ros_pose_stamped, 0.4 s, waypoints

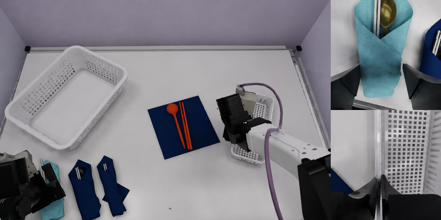R 363 -252 32, 55 -32 -78, -34 -93 14, 3. L 174 336 30, 45 14 -88, 45 -89 9, 71. Camera 6 0 813, 50 -2 -87, -2 -100 1
right_pose: {position: {x: 0.3632, y: -0.2519, z: 0.0317}, orientation: {x: 0.932, y: -0.139, z: 0.311, w: 0.123}}
right_gripper: {position: 0.0028}
left_pose: {position: {x: 0.1744, y: 0.3358, z: 0.0298}, orientation: {x: -0.940, y: -0.237, z: -0.243, w: 0.013}}
left_gripper: {position: 0.0712}

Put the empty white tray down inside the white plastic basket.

right_pose: {position: {x: 0.3636, y: -0.2517, z: 0.0385}, orientation: {x: 0.932, y: -0.139, z: 0.311, w: 0.122}}
right_gripper: {position: 0.0000}
left_pose: {position: {x: 0.1757, y: 0.3315, z: 0.0564}, orientation: {x: -0.946, y: -0.218, z: -0.239, w: 0.004}}
left_gripper: {position: 0.0724}
